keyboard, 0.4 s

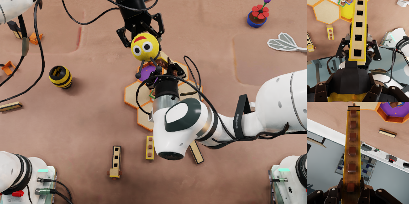R 27 759 435, -3 30 95, -91 39 -15, 32. L -21 656 415, 35 62 -70, 93 -34 16, 63. Camera 1042, -1 93 36, 100 2 0

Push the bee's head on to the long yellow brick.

R> x32 L> d2 f5 s2 x40
